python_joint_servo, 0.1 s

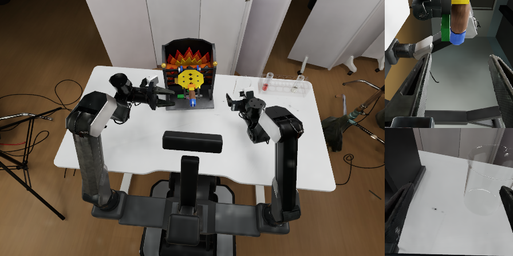R joints 18 131 -41 -78 -1 1, 489 -176 110, 94 29 -20, 29 -96 -1, 91. L joints -11 117 -47 -79 -81 -102, 329 99 256, -6 -100 3, 4 2 100, 60. Camera -163 -15 902, 50 3 -87, 8 -100 1
right.servo_j([0.318, 2.288, -0.719, -1.363, -0.010, 0.021])
right.gripper.move(0.091)
left.servo_j([-0.200, 2.035, -0.814, -1.375, -1.421, -1.783])
left.gripper.move(0.060)

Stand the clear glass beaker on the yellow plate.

right.servo_j([0.282, 2.334, -0.758, -1.350, -0.035, 0.021])
